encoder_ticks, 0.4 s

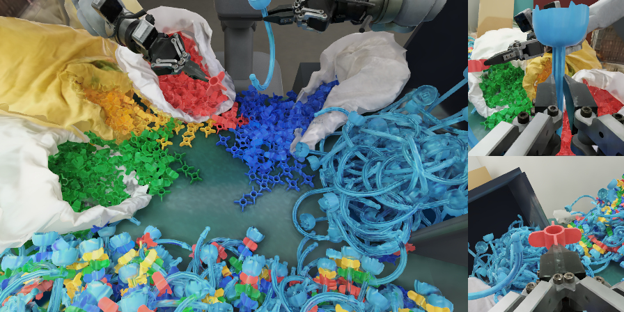R joints -115 -34 67 99 122 15 -27, 616 -81 369, 58 81 -7, 77 -57 -30, 2. L joints 149 31 -122 -92 -89 7 55, 492 42 418, 6 -99 -9, -100 -6 6, 10. Camera 983 -26 757, -45 0 -89, -1 100 0
740,1660,2810,3176,3436,2214,1746,2,3738,2399,660,1002,1039,2124,2677,10

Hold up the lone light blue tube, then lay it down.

730,1638,2833,3197,3468,2240,1787,0,3739,2397,657,1000,1036,2126,2679,0
